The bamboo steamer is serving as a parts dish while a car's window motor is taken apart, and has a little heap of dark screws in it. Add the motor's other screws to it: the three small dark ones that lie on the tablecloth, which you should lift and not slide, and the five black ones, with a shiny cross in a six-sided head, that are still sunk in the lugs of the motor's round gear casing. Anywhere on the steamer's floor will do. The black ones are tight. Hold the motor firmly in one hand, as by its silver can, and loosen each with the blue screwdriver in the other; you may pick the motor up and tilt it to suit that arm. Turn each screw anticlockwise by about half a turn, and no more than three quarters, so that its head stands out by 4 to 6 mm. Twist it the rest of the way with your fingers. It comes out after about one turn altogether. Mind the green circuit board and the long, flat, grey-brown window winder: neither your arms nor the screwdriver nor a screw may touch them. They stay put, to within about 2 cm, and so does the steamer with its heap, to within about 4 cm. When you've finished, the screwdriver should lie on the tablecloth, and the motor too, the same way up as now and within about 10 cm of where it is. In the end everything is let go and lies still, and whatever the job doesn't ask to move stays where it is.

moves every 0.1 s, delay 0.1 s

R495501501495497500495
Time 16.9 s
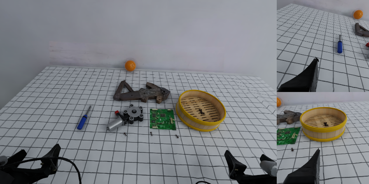C543 R587599289509536593599501490100 L431599293498537593598481510100

R490502503489494500495
R480502506482489499489
R473502508477485499491
R465503509475482498488
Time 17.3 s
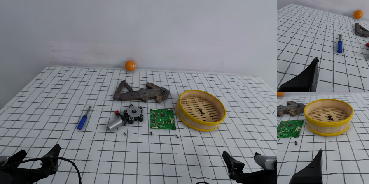C543 R582600291500551586600499500088 L431599293498537593598481510100

R461504510474481497492
R457505511475480495488
R454506512475481494491
R451506514477482492488
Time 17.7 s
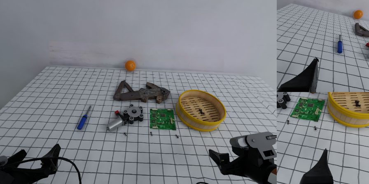C543 R568601294484574565597500524072 L431599293498537593598481510100

R448507516478482490491
R443507517480483490487
R440508518482483490491
R436509518484485491488
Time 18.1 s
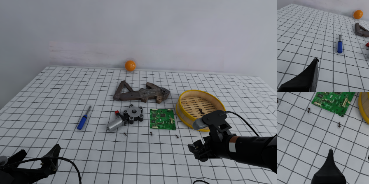C543 R549603301482589541590499543056 L431599293498537593598481510100

R434510518486487491491
R432509518488489493488
R433509518490491494491
R433509518492493495488
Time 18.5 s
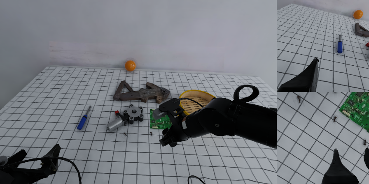C543 R527606309484595526582498557040 L431599293498537593598481510100

R433509518493494496491
R435510517495495497488
R438511516496495499491
R450516512497497499492
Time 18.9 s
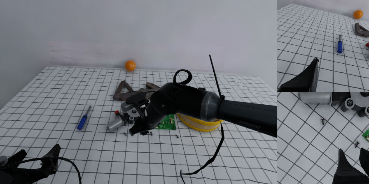C543 R504609316486597520578499563024 L431599293498537593598481510100

R461520509497498500500
R478521505
R489519502
R495512500
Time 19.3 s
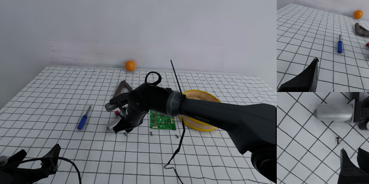C543 R495615319486598517577500564020 L431599293498537593598481510100

R495505501
R495503501
R496502500
R496502500
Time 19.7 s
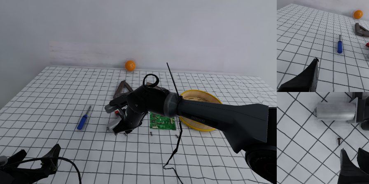C543 R495616319486598517577500564020 L431599293498537593598481510100

R496502500
R497502500
R498501501
hold
hold
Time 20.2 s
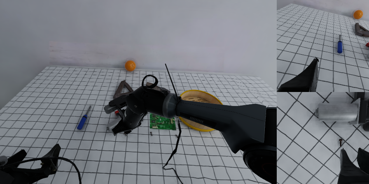C543 R494617319486598517577500564020 L431599293498537593598481510100

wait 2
R496511501496500496500
R491523501492499491500
R494531499492499491500
R499533496494499493500
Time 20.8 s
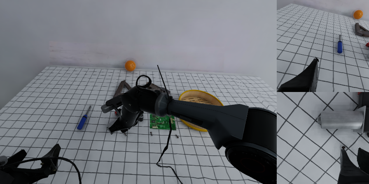C543 R491622320490599512577500564020 L431599293498537593598481510100

R502524496497500496500
R500514498
R500506499500500500480
R501504499500500500480
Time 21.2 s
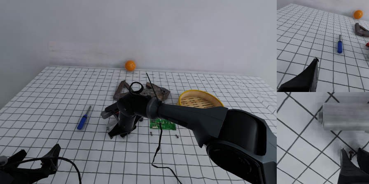C543 R491627320492599510577500564007 L431599293498537593598481510100

R502505498499499499494
R503505497499500498495
R503505497499500498495
R503505497499500498495
R503504497
R503504497
R503504497
R503504497
R503504498
R503504498
R502503498
R502503498
R502503498
R502503499
R501503499
R501502499
R501502499
R501502499
R501502499
R501502499
R501502499
R501502499
R501502499
R501502499
R501502500
R501490499500500501495
R501477499501500502495
R501458499502500504495
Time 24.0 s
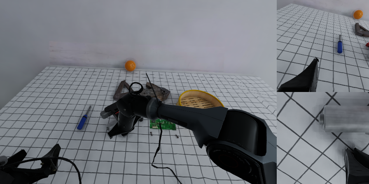C543 R491627320492599510576499564006 L431599293498537593598481510100

R500439500504500506495
R506429503505502508495
R511427505506503509495
R530442504504507506495
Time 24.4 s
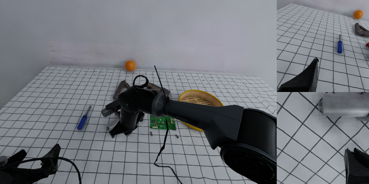C543 R494616316493599509576499565006 L431599293498537593598481510100

R549458503501510502495
R564470507499515500495
R570475510499517501495
R571477516500520502495
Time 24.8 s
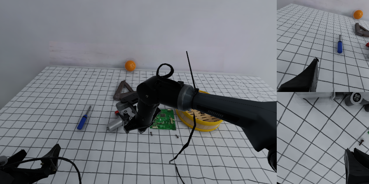C543 R514610315499600505584498555006 L431599293498537593598481510100

R570478520501521503495
R568478527503523504495
R567478532504525505495
R565479539506526505495
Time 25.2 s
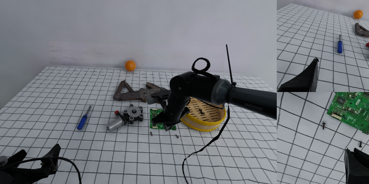C543 R539610319502600501595498532006 L431599293498537593598481510100

R563480543507526505495
R560480549509525505495
R557480554510524505495
R551486558511522504495
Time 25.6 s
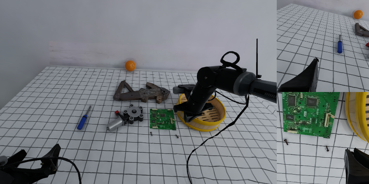C543 R561609331501600502600499504006 L431599293498537593598481510100

R547492558512519504495
R530505544511512503495
R515515532510507503495
R505515523510503502495
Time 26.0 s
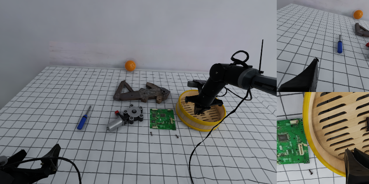C543 R573616341501600504599499488006 L431599293498537593598481510100

R501512518509501502495
R502499517509501502517
R502489517509501502517
R502485516508501502511
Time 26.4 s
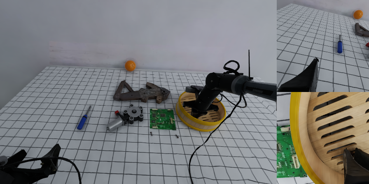C543 R572623342500600505599500487021 L431599293498537593598481510100

R503485515508501501500
R503486515508501501500
R503486515508501501500
R503486513507501501500
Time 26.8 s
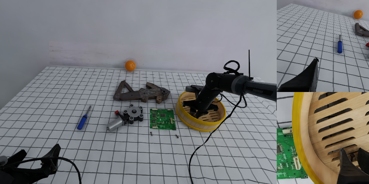C543 R573623343500600507599501487021 L431599293498537593598481510100

R501487509505500501500
R500488507504500501500
R499492505
R499496503
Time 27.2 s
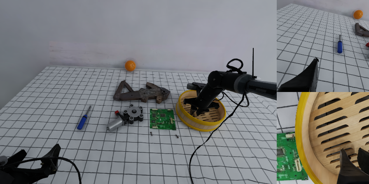C543 R573620345499599511599502487021 L431599293498537593598481510100

hold
hold
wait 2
R500488499
R500475499
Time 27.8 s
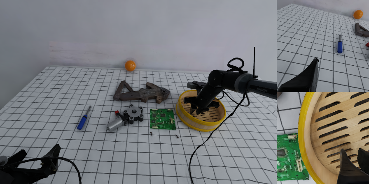C543 R573619346499599513599502487021 L431599293498537593598481510100

R495462494
R490456488
R474467478496499499500
R460479471495497498500
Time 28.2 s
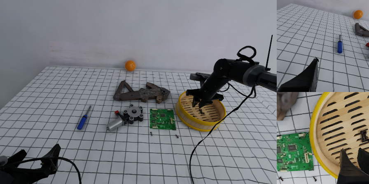C543 R570605345498599514599504486021 L431599293498537593598481510100

R447493463495495497500
R441500459495494496500
R439503456496494496500
R439504456496494495500
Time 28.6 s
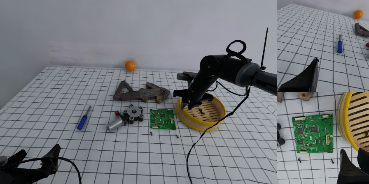C543 R549602335498599512600503493021 L431599293498537593598481510100

R439504456498494496500
R439504456499494496500
R446511460500494496500
R453517465500495496500
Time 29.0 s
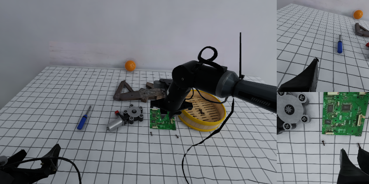C543 R527602322499599512600501501021 L431599293498537593598481510100

R472530480500498497500
R488541491500499497500
R499541498500500497500
R502536499500500497500
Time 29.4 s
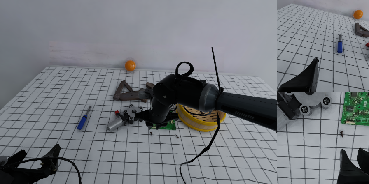C543 R519611317499599513600501503021 L431599293498537593598481510100

R502524499
R503515499
R503510498499499497500
R503509498499499497500
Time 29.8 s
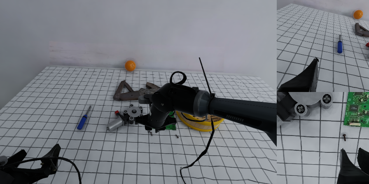C543 R519614317499599514600501503021 L431599293498537593598481510100

R503509497499499497500
R503509497499499497500
R503507498499500497500
R502504499
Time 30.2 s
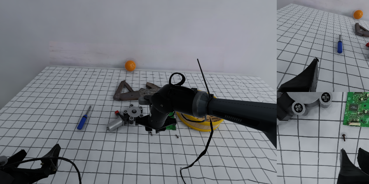C543 R520616317501599513600499503021 L431599293498537593598481510100

R501502499
hold
hold
R500505501
R500510504
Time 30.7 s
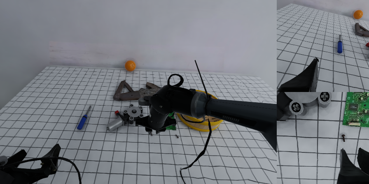C543 R520617317501599513600498503021 L431599293498537593598481510100

R499517507499500499500
R498521511
R498521511
R499519511
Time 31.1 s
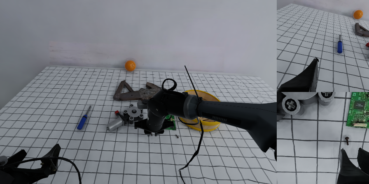C543 R520624318503599510600496504021 L431599293498537593598482510100

R499514510
R500511507
R501509506
R502508505
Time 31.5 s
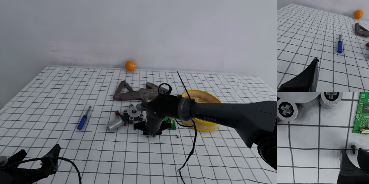C543 R519628319503599511600497504021 L431599293498537593598482510100

R502505505500500501479
R502503504500500501479
R503503503500500500492
R503503502500501500495
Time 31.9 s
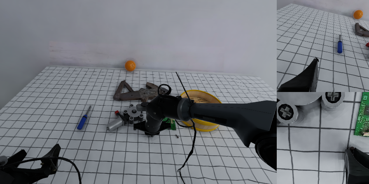C543 R519628320502599512600497504006 L431599293498537593598482510100

R503503502500501500495
R503503502500501500495
R503503502
R502503502
R502503501
R502502500
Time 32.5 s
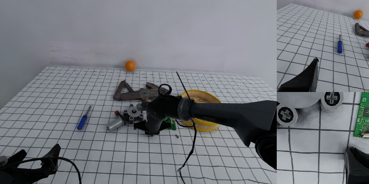C543 R519628321501599512600498504006 L431599293498537593598482510100

R502502500
R502502500
R502502500
R502502500
R502502500
R502502500
R502502500
R502502500
R502502500
R502491500
R502480499
R502462499
R499444499
R504437500
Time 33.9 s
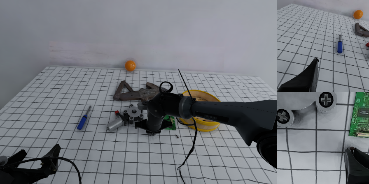C543 R520623321504599511600496503006 L431599293498537593598482510100

R511439499
R528454497498507501495
R540466496496513501495
R553477501495520501495
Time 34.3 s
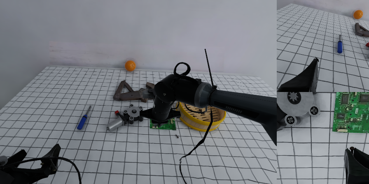C543 R528609322504599510600496497006 L431599293498537593598482510100

R561484504495523502495
R562488513497526503495
R559489520499527504495
R553488531501527505495
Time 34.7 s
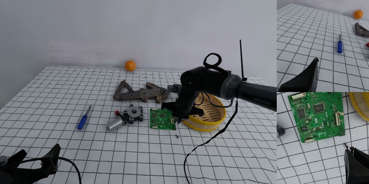C543 R550608327505600504595496469006 L431599293498537593598482510100

R548488538502526506495
R540489550505522506495
R534491556505520506495
R524498552506515505495
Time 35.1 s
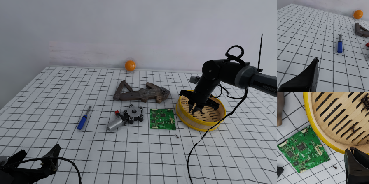C543 R567608342502600508582502443006 L431599293498537593598482510100

R517503546506512505495
R506515528504507504495
R499524516503503503495
R494523508503501502495
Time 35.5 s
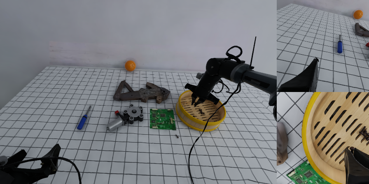C543 R573615352501600510576505435006 L431599293498537593598482510100

R494519504502500502495
R494508504502500502517
R494498504503500502517
R494493503503500502512
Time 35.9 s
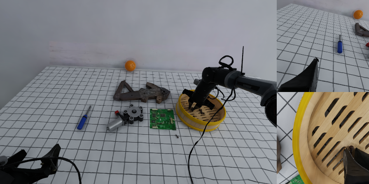C543 R573622353501600510575506435021 L431599293498537593598482510100

R494491503
R494490503
R494490503
R495490503
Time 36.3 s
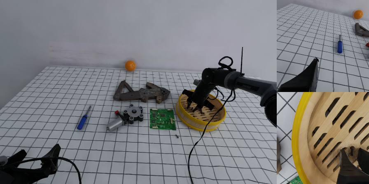C543 R573622353500600510575506434022 L431599293498537593598482510100

R496491503
R497492502
R497495501
R498498500
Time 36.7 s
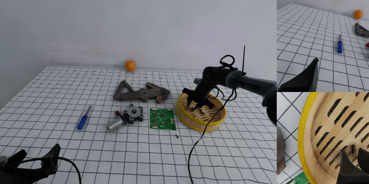C543 R572620353499599512575508434022 L431599293498537593598482510100

hold
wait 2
R500488500 L500501502495500500500
R500476500 L501501503490500500500
R497463493501500500500 L502500507483501500493
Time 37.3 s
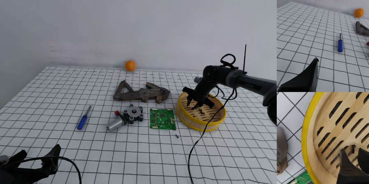C543 R572617355499599514575510435022 L431601293498542591598482511100

R495456486501500500500 L502498510479502500493
R487466471499483497500 L503500514476502500492
R481478459496467493500 L504502516475503500495
R474493444495453490500 L505503519475504501493
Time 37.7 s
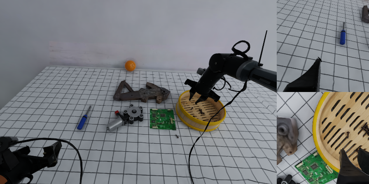C543 R568603348499599515584509446022 L431601296498564577598486513090

R470503435494447489500 L506504522474505501495
R468506431496444489500 L507504527474505501493
R468505431498442490500 L507505530474506502495
R473511440500446492500 L509505534475506502493
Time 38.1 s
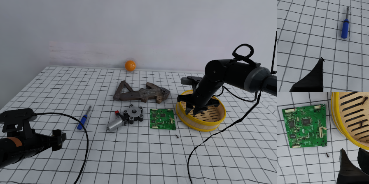C543 R556603325501600509600499505022 L433603304501584555599492512081

R477516451502451493500 L509506537475507502495
R487528472502469495500 L509507542475508502493
R495536489502485497500 L509508544476509502494
R501534500502495499500 L510507547478509502493
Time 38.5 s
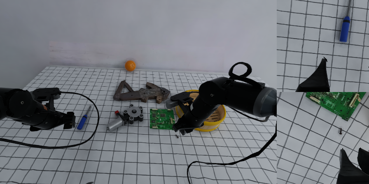C543 R549609313501599510589495546022 L436605318501596529600497506072

R502531503 L512507548480509501495
R502521502 L512510545482509501493
R502514501 L512511541484509500495
R503509500 L510515530486507500500
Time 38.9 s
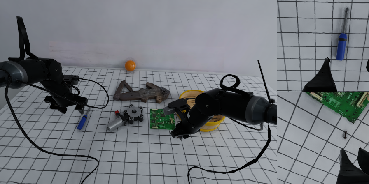C543 R548615313500599512588494546022 L439609335500600510600500497063

R503508500 L508517522487505499500
R503508499 L507516510490503499500
R503508499 L505514503492502499500
R503506500 L505508499495501499500
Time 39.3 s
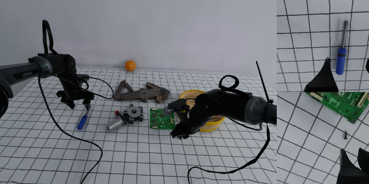C543 R549616313500599512588494547022 L440615341500600499600500493063

R502504500 L504503499497501499500
R502502500 L504500498
L504499498
L504499498
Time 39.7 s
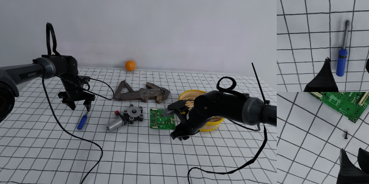C543 R549617313501599511588494547022 L440616341500600498600500493063

L504499498
L503499499
L502500499
hold
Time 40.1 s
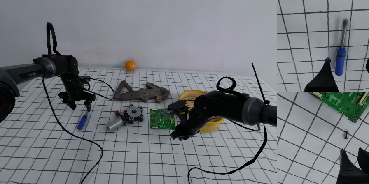C543 R549617313501599512588494547022 L441615341501600496600499492063

hold
hold
hold
L501505504500502500485
L503511509500503500485
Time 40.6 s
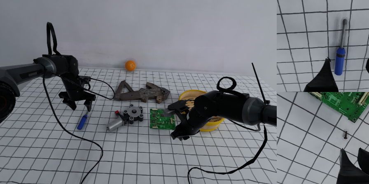C543 R549617313501599511588494547022 L441616341501600496600499492055

R499507504499504498500 L505518514501506500472
R498514509497507496500 L506523518502507499478
R497521512497510496500 L505525516503506499487
R495524513498510496500 L503524514504504499500
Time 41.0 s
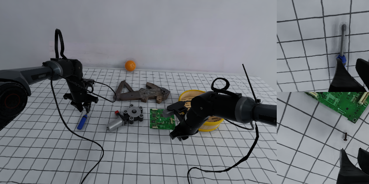C543 R550622315506600508590491542022 L443623344501600494599498485026

R496520510499507498500 L502519510503501500500
R496515507500503499500 L501516506
R496509505 L500513502
R496507504 L499511501
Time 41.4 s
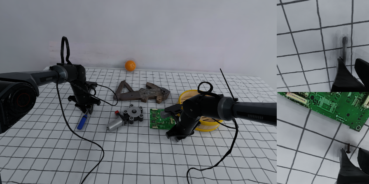C543 R550628317509599506592490537022 L444628346501600495599498484025

R496505503501500501478 L499508501502500500476
R496505502501500501478 L499505501502500500476
R497505500500500500492 L499504501501500500491
R498504499500500500495 L499503501
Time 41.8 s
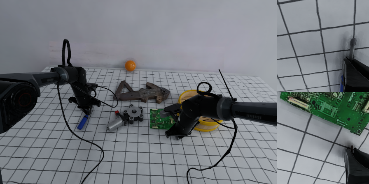C543 R549628318508599508592490537006 L444630346501600496599498484005

R498504499499500500495 L499503501
R498504498499500499495 L499502501
R499504498 L499502500
R499504499 L500502501
R500504499 L500502501
